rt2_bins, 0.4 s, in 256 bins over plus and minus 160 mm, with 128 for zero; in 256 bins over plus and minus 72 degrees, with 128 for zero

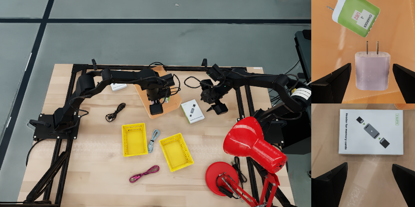R 131 -234 52, -13 37 -92, 92 39 3, 61. L 146 23 25, 1 -10 -100, -98 -19 0, 57. Camera -336 7 1023, 43 1 -90, 2 -100 0

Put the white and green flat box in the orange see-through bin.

0 127 129 131 128 128 128 58 128 128 130 128 128 128 71
